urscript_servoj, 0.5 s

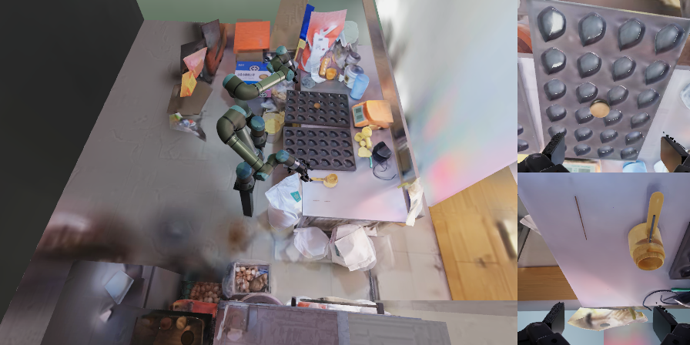R joints 68 -112 141 -167 -71 -16, 490 -188 282, 77 4 -64, -6 100 0, 82. L joints 146 -103 110 -120 -111 39, 237 647 349, 49 12 -86, -23 97 0, 88. Camera 302 -1030 1828, -10 45 -89, 97 23 0
servoj([1.1797, -1.9518, 2.4528, -2.9067, -1.2433, -0.2859]) # right
rq_move(15) # right
servoj([2.5465, -1.7995, 1.9199, -2.1008, -1.9309, 0.6824]) # left
rq_move(0) # left

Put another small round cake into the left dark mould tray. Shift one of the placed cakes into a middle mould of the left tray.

servoj([0.7992, -1.9966, 2.4585, -2.8511, -1.2053, -0.3238]) # right
rq_move(16) # right
servoj([2.3285, -1.6798, 2.0611, -2.4509, -1.7677, 0.3366]) # left
